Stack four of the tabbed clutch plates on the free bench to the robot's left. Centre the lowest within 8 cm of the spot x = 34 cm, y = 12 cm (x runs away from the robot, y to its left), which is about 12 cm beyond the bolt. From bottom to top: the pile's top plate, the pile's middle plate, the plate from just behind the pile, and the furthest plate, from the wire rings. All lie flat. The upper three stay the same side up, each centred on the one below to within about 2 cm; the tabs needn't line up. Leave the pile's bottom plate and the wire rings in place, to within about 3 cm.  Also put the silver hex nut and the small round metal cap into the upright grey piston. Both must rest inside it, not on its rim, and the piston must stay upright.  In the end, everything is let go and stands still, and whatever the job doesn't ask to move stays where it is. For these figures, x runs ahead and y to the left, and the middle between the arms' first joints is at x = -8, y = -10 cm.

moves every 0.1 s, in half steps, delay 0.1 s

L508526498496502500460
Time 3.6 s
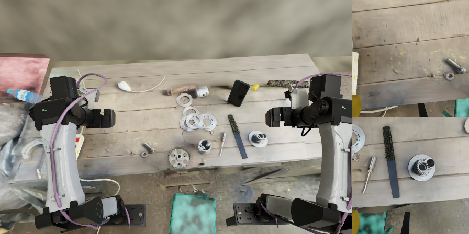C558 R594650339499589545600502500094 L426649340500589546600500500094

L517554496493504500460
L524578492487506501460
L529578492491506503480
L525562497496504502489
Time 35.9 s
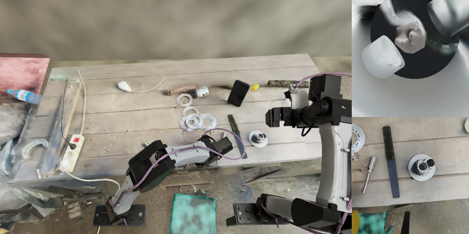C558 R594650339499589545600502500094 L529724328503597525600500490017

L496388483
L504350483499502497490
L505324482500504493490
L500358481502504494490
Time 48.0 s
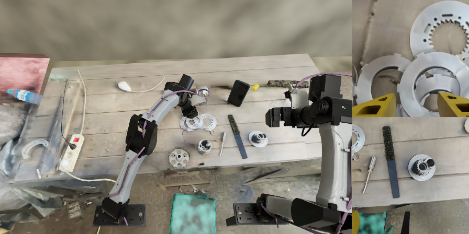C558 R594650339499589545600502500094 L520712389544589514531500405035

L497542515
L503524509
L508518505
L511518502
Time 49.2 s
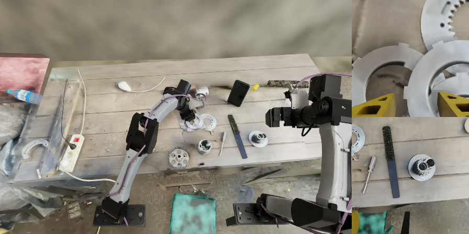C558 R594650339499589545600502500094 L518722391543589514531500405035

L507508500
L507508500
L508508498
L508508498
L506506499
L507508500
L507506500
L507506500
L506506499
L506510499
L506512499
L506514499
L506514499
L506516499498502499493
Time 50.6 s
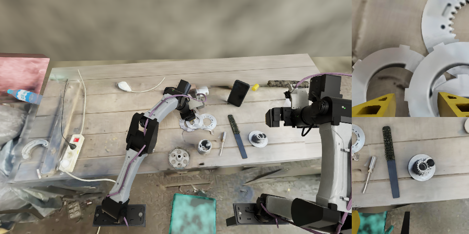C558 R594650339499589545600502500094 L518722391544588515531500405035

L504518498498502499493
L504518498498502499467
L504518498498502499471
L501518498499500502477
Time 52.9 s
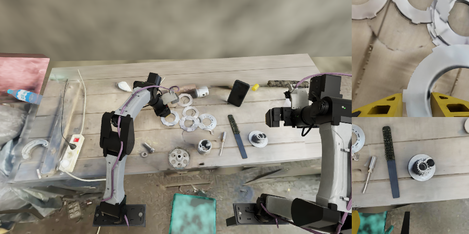C558 R594650339499589545600502500094 L486707386539591515544496410023

L453444496513500491490
L450444501513500491490
L447448497513500491490
L433450490513498491490
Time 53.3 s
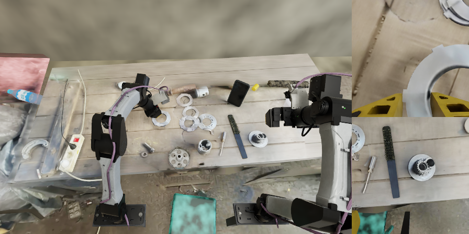C558 R594650339499589545600502500094 L473706385539591517547496412023

L450450492512500493490
L450458496513498491490
L450470496513500491490
L443484489512498493490
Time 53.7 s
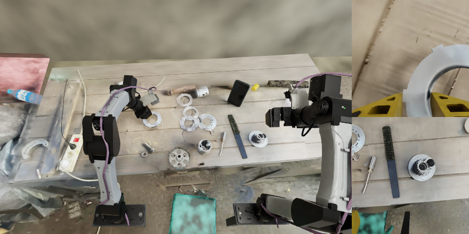C558 R594650339499589545600502500094 L462706384538591519550497414023

L457504496512498493490
L476512504513498494490
L498514511516500494490
L507508514516500494490
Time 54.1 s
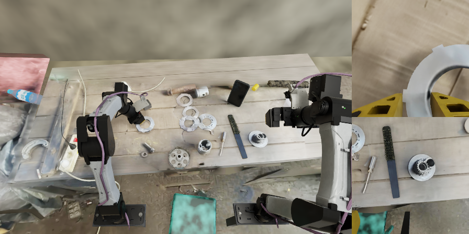C558 R594650339499589545600502500094 L453714380538591519553495416023

L510504518514500493490
L511500519513502494490
L512498518512502493490
L514502511507502493490
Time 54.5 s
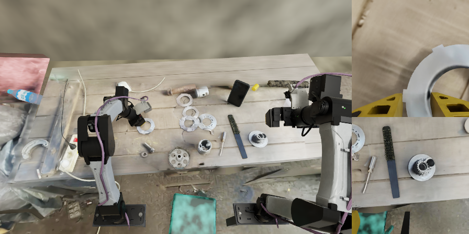C558 R594650339499589545600502500094 L453718381538590522553499415023

L512506508504502493490
L515508507503502495490
L514510504502502494490
L512510503502502494490
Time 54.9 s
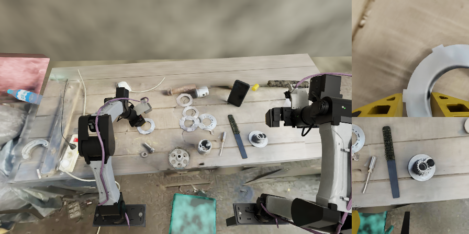C558 R594650339499589545600502500094 L453720382538589524553500415023

L509504504502502494490
L512498503502502494490
L512494503502502494490
L513492501502502494490
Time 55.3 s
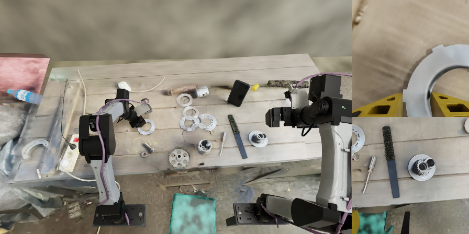C558 R594650339499589545600502500094 L453722382538589524553500415023

L513492501502502494490
L513492501502502494490
L513492501502502494490
L511492502502502494490
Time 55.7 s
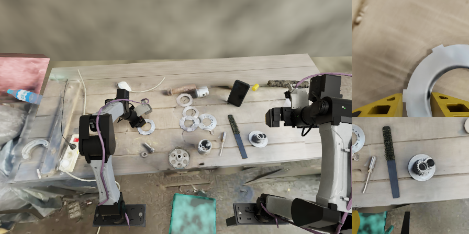C558 R594650339499589545600502500094 L453722382538589524553500415023

L512492500502502494490
L512492500502502494490
L513490501502502494490
L513490501502502494490
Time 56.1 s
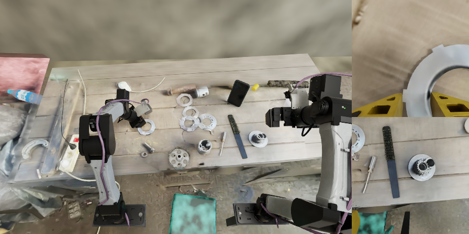C558 R594650339499589545600502500094 L453722382538589524553500415023

L512488503502502494490
L512486503502502494514
L512484503502502494508
L512482503502502494507
L511480502502502494500
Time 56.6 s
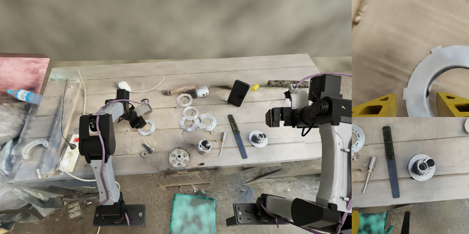C558 R594650339499589545600502500094 L453722382538589524553500415033

L511478502502502494500
L512474503502502494500
L512448503
L512422503
L518384505502502497504
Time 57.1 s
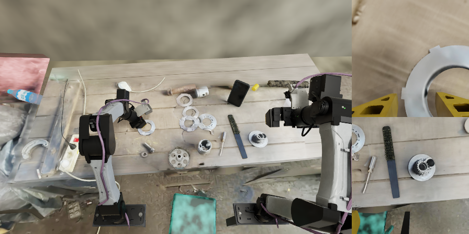C558 R594650339499589545600502500094 L453722381538589524553500415032

L525350506504504498500
L549356505506506499500
L574382500502506501500
L590420489496506502500
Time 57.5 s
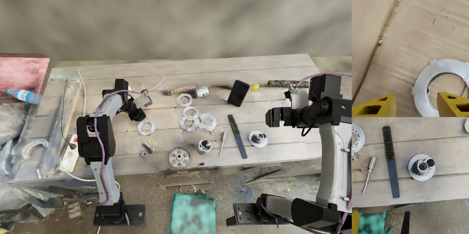C558 R594650339499589545600502500094 L454709385539589524552501415035

L593450489492504505500
L588466493494500506500
L585478500494498506500
L557490501492496505500
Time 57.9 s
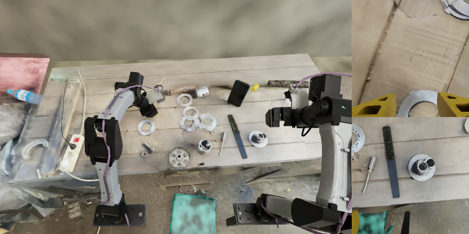C558 R594650339499589545600502500094 L472700384538590522546502411035

L557494504492496505500
L564492503494496506500
L578488508496498507500
L566486505
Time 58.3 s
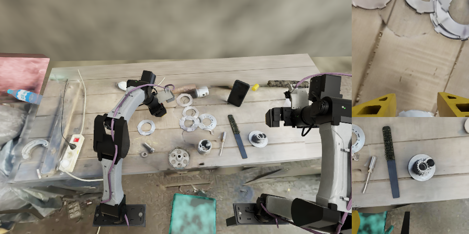C558 R594650339499589545600502500094 L480701385536591519545500411035

L568488501495500504500
L567488500494498506500
L578488505496498507500
L557492501497498505500
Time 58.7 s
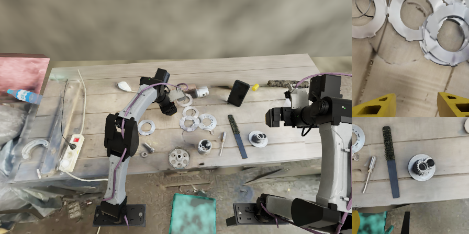C558 R594650339499589545600502500094 L492700386535592517542500409035

L564502493494500506500
L558510495493498507500
L560512503496498507500
L547514497494496506500
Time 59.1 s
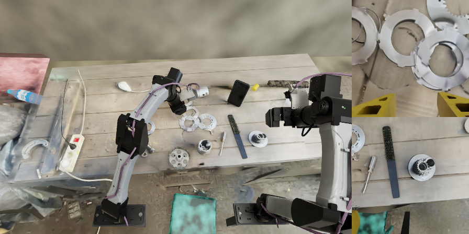C558 R594650339499589545600502500094 L505702388533593516540501408035

L530518491494498506500
L513518491495496504500
L503518495
L504518498
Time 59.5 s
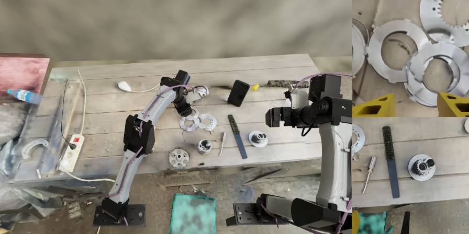C558 R594650339499589545600502500094 L510706387531594513539500408035

L504518500
L505510503
L506510506503498499500
L505510503
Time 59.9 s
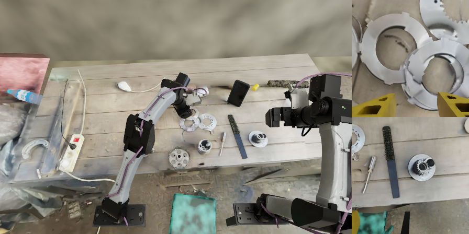C558 R594650339499589545600502500094 L510710386530595512540499408035

L506504506
L505504503
L505496503
L505494503
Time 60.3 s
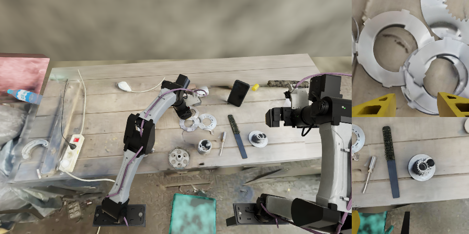C558 R594650339499589545600502500094 L510712387530595512540499408035

L503494502
L504494500
L503494499
L503494499
L503494499
L503492499
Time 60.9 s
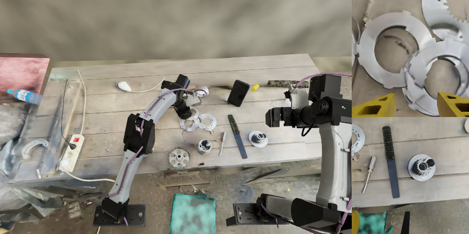C558 R594650339499589545600502500094 L510712387530595512540499408035

L504492500
L504492500
L504492500
L504492500
L507510500
L507526500
L510534499
L511530502
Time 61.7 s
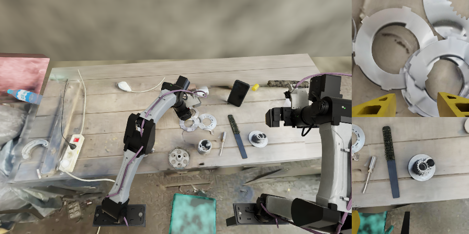C558 R594650339499589545600502500094 L510716386529595512541499409035

L513516506
L511516505
L509516504
L508518503
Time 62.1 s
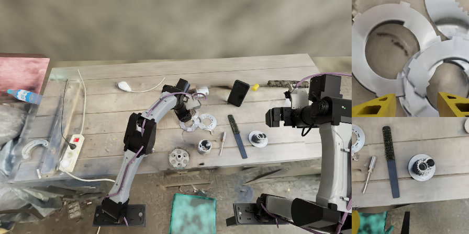C558 R594650339499589545600502500094 L510719387530595513541499409035

L507520500
L506524499
L506524499
L507516500
